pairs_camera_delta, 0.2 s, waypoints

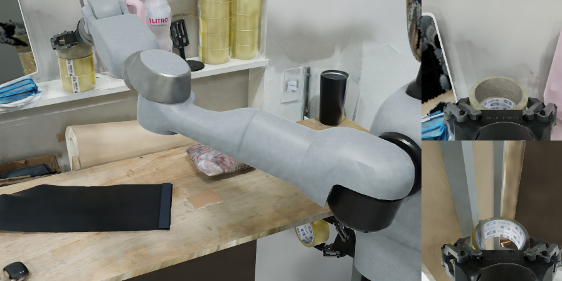R 258 218 1382, -84 -43 35, -11 75 65, 99. L -367 -255 1388, -48 2 88, 84 -26 47, 95. Camera 739, 0 -89 -46

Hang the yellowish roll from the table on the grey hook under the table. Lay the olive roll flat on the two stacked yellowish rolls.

R: position x=+0 y=+0 z=+1 rotation rx=+0.0 ry=+0.2 rz=+0.1 grip=+3 | L: position x=+2 y=+1 z=+1 rotation rx=-0.5 ry=+0.3 rz=+0.6 grip=+7
